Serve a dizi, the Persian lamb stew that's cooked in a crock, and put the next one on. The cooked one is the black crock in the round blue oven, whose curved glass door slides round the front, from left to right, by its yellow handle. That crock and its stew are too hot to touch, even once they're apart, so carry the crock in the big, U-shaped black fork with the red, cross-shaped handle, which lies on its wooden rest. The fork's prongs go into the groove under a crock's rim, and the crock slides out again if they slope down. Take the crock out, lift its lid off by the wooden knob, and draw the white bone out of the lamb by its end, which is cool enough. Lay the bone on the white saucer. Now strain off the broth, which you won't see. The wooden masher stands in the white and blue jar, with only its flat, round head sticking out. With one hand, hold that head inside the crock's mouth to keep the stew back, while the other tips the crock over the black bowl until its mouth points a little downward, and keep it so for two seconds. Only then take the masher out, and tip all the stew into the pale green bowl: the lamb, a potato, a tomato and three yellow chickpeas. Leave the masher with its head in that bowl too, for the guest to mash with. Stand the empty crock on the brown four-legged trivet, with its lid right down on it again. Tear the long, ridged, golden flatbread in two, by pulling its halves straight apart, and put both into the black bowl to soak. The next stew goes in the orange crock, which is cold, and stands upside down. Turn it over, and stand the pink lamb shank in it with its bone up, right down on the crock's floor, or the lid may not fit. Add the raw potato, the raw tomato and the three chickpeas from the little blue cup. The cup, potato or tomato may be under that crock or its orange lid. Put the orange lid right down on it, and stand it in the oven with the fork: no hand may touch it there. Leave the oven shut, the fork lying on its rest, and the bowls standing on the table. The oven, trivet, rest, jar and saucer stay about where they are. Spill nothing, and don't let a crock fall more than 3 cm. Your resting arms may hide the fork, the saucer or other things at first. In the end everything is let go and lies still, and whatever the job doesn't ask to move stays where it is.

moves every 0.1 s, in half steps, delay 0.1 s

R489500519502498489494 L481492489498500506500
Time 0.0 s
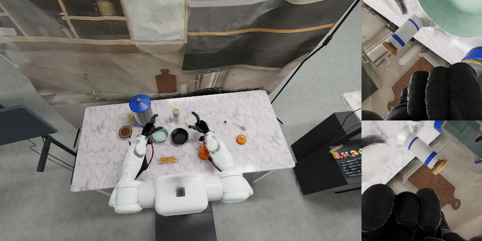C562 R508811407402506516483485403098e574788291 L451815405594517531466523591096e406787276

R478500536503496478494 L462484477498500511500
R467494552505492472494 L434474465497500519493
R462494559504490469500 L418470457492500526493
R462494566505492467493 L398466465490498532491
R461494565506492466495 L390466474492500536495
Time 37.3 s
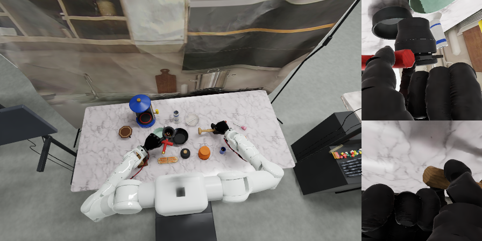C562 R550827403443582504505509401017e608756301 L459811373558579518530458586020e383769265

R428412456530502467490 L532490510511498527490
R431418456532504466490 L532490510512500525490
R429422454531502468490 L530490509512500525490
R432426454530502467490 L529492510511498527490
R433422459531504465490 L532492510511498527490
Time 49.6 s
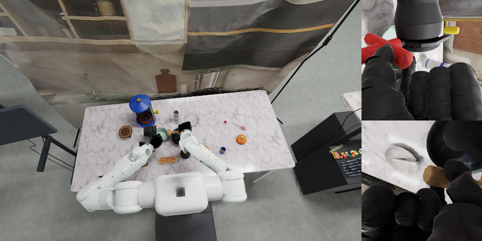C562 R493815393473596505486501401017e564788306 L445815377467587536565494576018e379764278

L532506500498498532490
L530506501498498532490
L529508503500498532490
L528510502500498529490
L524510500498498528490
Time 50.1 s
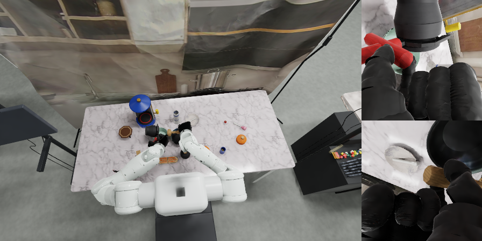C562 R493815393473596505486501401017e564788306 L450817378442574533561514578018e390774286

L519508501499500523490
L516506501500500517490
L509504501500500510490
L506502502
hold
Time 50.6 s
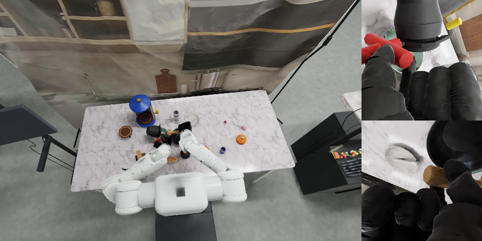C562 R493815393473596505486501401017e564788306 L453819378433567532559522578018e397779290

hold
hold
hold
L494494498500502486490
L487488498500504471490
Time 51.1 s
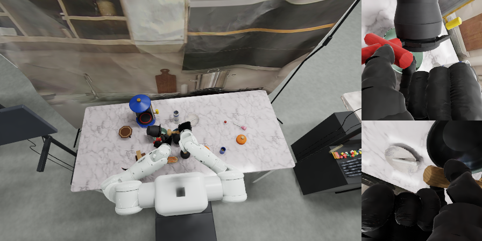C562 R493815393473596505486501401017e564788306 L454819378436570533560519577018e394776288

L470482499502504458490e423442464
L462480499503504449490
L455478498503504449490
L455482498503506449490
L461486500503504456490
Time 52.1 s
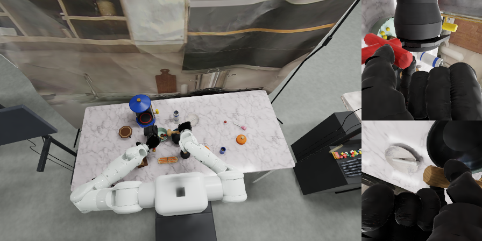C562 R493815393473596505486501401017e564788306 L443813377489592537565478573018e373754274

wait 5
L492492497503498488490
L483484496504498476490
L467484495503498471490
L463480494504498466490
L460480495505498465490
L460480495506498463490
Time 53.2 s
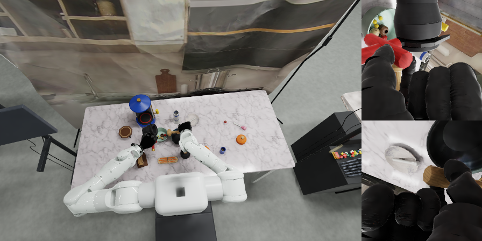C562 R493815393473596505486501401017e564788306 L439808376514590541556459572018e370748270

L461482493506498463490
L461482493505498465490
L464484492505498465490
L467484495506498463490
R489500512499490502490 L472486495506498463490
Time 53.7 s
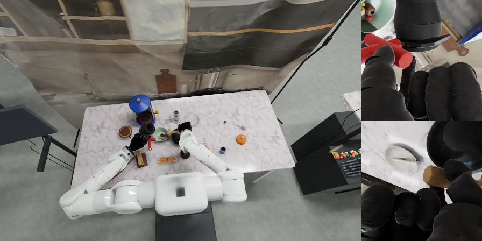C562 R493815393473596505486501401017e564787308 L430801375547575546534436569018e369745267

R480500525499480502490 L475488495504498462490
R477496545500472500490 L477488494504500462490
R472496551500468500490 L479490495504500462490
R468498554502466501490 L482488498505498460490
R464500550501464503490 L483490496505498460490
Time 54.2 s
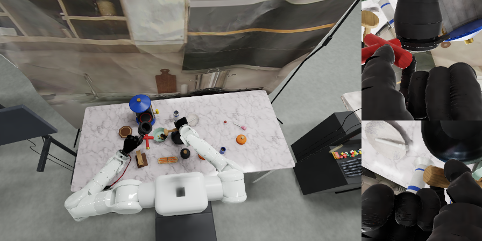C562 R485815402471596496513500401017e563784315 L425796374570551550508425566018e372753266

R453506541499460502490 L483490496505498460490
R448508534500458500490 L482488498504498462490
R443516527500458500490 L487488498504498466490
R441520523500460500490 L488488499505500472490
R454528515500472500490 L494494501503500485490
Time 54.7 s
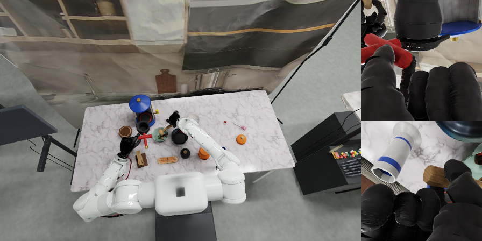C562 R471818409474595486550501413017e559779325 L421793372582525552483424563018e377762265

R467536506500482500490 Le512516493
R481540499499490497490 Le510512490
R488538497
R492534494
R493534493
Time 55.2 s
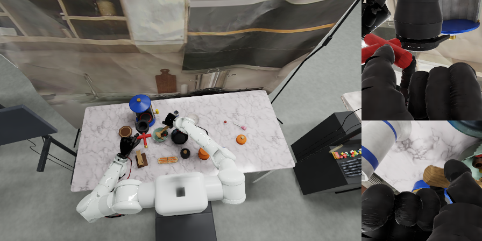C562 R466826410476596484557501418017e554777329 L421793373582523553481424562018e379764264

R496524495499500502529
R498512496499500502529
R501504498500500500519 Le508510491
Le510512490
R505478489
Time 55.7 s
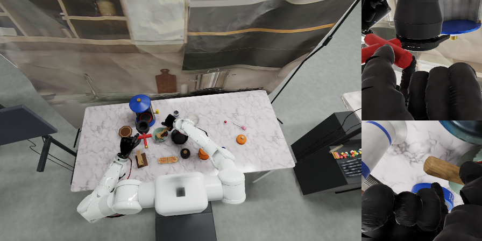C562 R465829410475596484557501418039e554778328 L421793373582523552482424562018e380765263

R512454482
R505424467503504514500
R498408453506506526500
R485412437509510537500
R477418431512514547500
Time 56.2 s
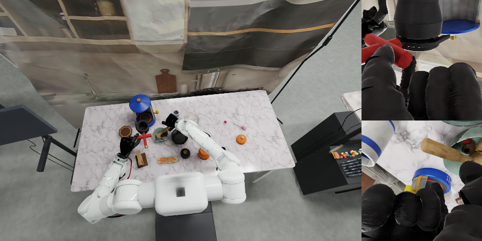C562 R466811402461591490551513415039e561782320 L421793373582523552482424562018e381766263

R471426425512514549500 Le510510492
R473428426512514547500 Le511512491
R472428428511514548500
R472428428512514549500
R454450440509512537500
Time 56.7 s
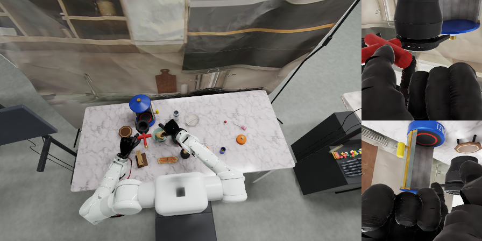C562 R459791385425565509526542413039e564789301 L421793373582523552482424562018e382767262

R433474449504508527500
R428494468502502516500
R436514481
R466512494 Le509508494
R487502498 Le509508494
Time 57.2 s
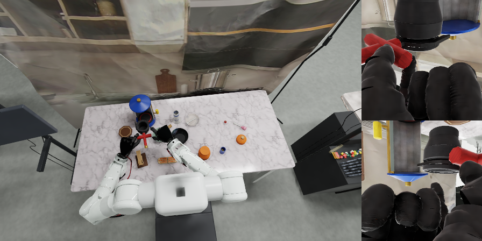C562 R444789378418555513518547413039e555793294 L421793373582523552482424562018e382768262

hold
hold
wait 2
R498504496511502502500
R496510495519504503500
R493526488527506504500
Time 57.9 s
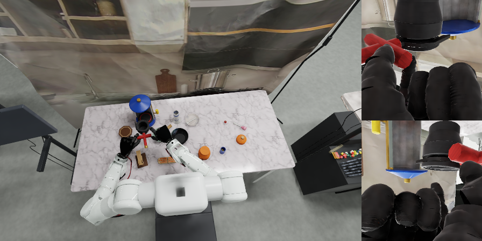C562 R444788378417553519516554417039e554793294 L421793373582523552482424562018e383768261

R492528487533508505500
R491534484533506505495
R490534486533506505495
R483532496519504503500
R473530504506502499500
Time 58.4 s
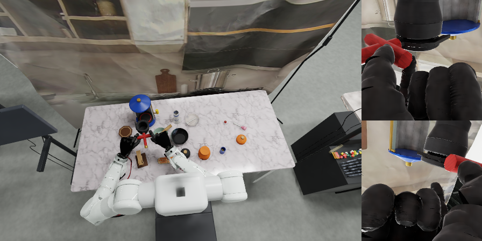C562 R442794376416540537508576435037e550793292 L421793373582523552482424562018e383768261

R473518511
R473514511
R484508506500500500464
R493500503500500500464
R498500499500500500486
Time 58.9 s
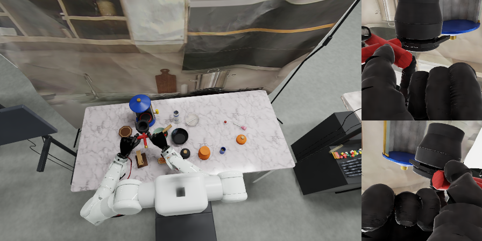C562 R437797378417540538508577436018e544793294 L421793373582523552482424562018e383768261

R498498499500500500486
R498500499500500500486
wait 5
L501500498500500500518
L501500498500500500518
L501500498500500500512
hold
hold
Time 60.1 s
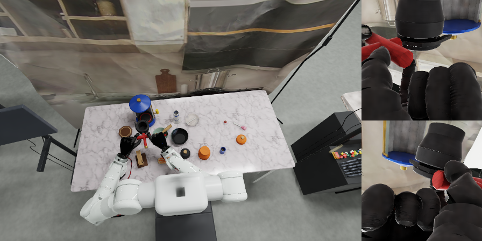C562 R437797378417540538508577436018e544793294 L421793372582523552481424562029e382767260

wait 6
L499500502492496504500
L499502502485492512500
L501502498479490517500
L501502498473488518500
L503500495470486519500
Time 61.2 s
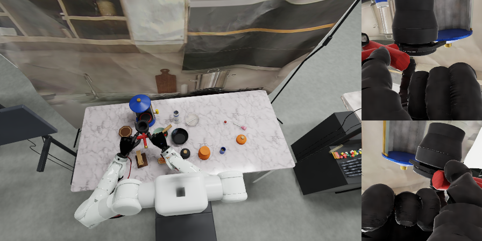C562 R437797378417540538508577436018e544793294 L420794374574539555483432571029e378760257

L506500495472486520500
L508500496472488520500
L507500497472488520500
L507498497476490518500
L508500496478492514500
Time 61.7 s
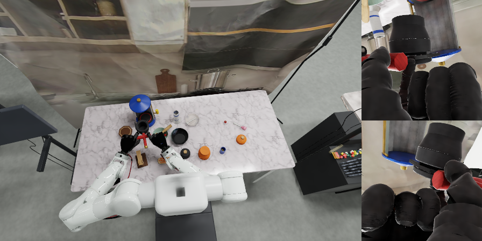C562 R437797378417540538508577436018e544793294 L419795374557564551483449584029e371745256

L505500496488498507500
L507498497
hold
hold
hold
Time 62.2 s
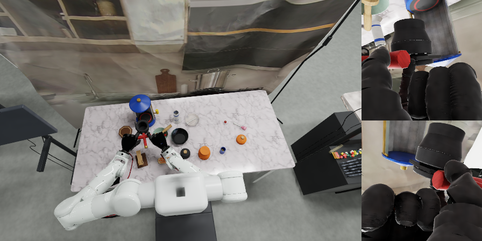C562 R437797378417540538508577436018e544793294 L420795373555568548484452586029e369739257

L501500498499498502470
L504500498497496501470
L503498499500498500483
L504498501500500500483
L504498501500500500483
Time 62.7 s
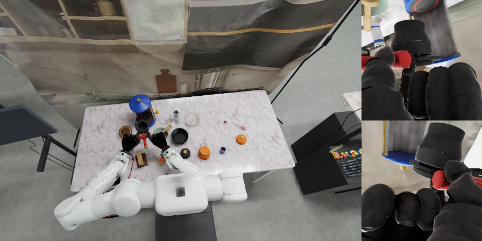C562 R437797378417540538508577436018e544793294 L420795373554569548482453587021e369739257

L504498501
hold
hold
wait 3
R498500499500500500520
R498502499500500500520
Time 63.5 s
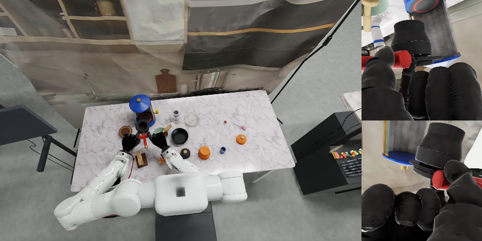C562 R437797378417540538507577436018e544793294 L420795373553569548482453587021e369740257

R499502497500500500513
hold
R517492492
R535484485
R553492478493500496500
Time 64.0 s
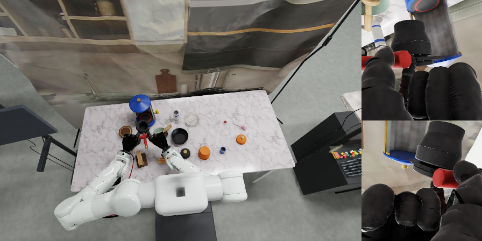C562 R440795376417540538508577436031e548793292 L421795373554569548483453587021e369740257

R563502478488502492500
R576518481480506487500
R578534481476506481500
R581538480475506480505 L496512502501494496490
R580538482473506479505 L493524503498486492490
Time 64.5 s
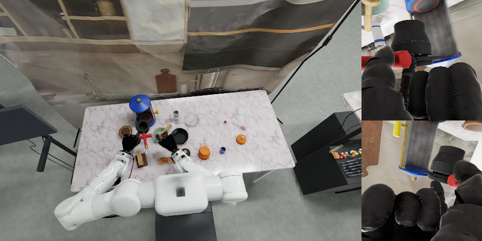C562 R458802372425558532515562423033e565791285 L421795373554568549481453586021e370742256

R579538483472506481505 L493534503498482489490
R581538485475508480500 L493534503498482489490
R581540485473508479500 L492534504498482489490
R579538483473506479500 L492534504498482489490
R581538485475506480505 L494534505497482491490
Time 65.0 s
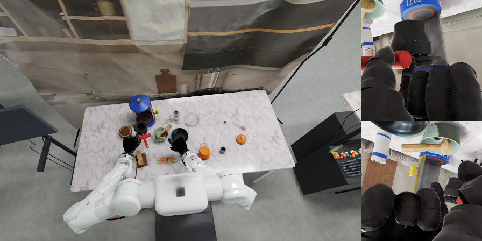C562 R478813367440577519519538409037e580786280 L419803374552564557463457582021e375753253

R581538485475508480505 L495532504497482491490
R579540483473508479500 L499518502499490494490
R578538485473506479500 L500508500
R568534488478504483500
R559528492482504483500
